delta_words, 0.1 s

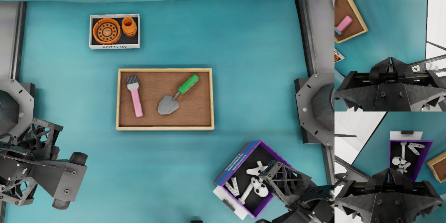R 258 568 -70, -1 100 -2, -72 1 69, 3. L -249 519 -2, 1 100 1, -31 1 -95, 1. Camera 673, 0 98 20, 100 0 0

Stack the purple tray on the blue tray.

R right 1 down 5 away 1 tipaway 0 close 3 L right 0 tipaway 0 open 1
